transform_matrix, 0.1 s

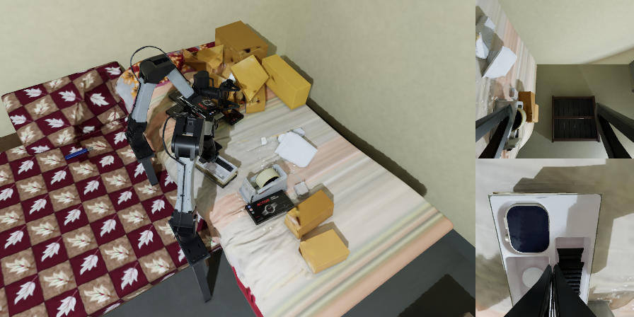R 268 34 80, 12 5 -99, 95 28 13, 4. L 492 176 265, 67 -74 -2, 2 -1 100, 98. Camera -81 -777 1150, 33 55 -77, 86 -52 0
right matrix: -0.288 0.950 0.119 0.268 0.957 0.284 0.051 0.034 0.015 0.128 -0.992 0.080; gripper: 0.004
left matrix: 0.743 0.020 0.669 0.492 0.669 -0.008 -0.743 0.176 -0.009 1.000 -0.020 0.265; gripper: 0.098

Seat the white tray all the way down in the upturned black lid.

right matrix: -0.288 0.952 0.106 0.267 0.958 0.287 0.030 0.030 -0.002 0.110 -0.994 0.070; gripper: 0.000
left matrix: 0.743 0.018 0.669 0.492 0.669 -0.009 -0.743 0.176 -0.007 1.000 -0.019 0.266
